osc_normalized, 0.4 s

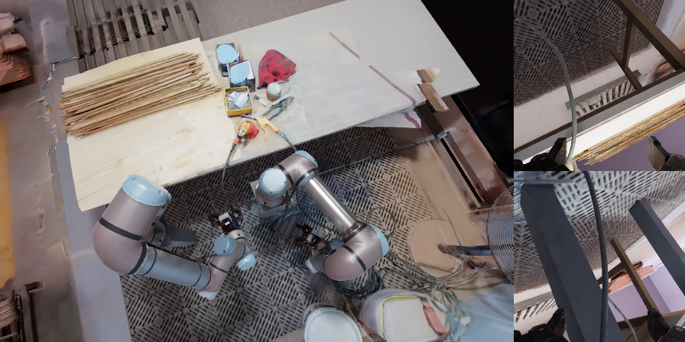R -205 -387 -328, 72 63 -28, -49 75 44, 88. L 9 -59 62, 89 12 -43, 8 90 43, 87. Camera -219 -160 1247, 27 -9 -96, -34 -94 0

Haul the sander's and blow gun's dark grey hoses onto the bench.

[0.000, 0.000, 0.000, 0.000, 0.000, 0.000, -1.00, -0.081, -0.163, -0.195, -0.161, -0.235, 0.054, -0.99]
